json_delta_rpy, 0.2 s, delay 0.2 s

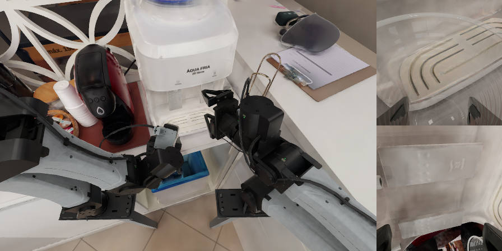R 226 -97 200, 84 47 -27, -24 -13 -96, 82. L 202 20 57, 89 -21 -41, -27 -96 -8, 53. Camera -89 -38 571, 55 -1 -83, -1 -100 0

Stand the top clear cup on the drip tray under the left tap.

{"right": {"grip": 0.84}, "left": {"rotation": {"roll": 0.2, "pitch": -0.1, "yaw": -0.2}, "grip": 0.51}}
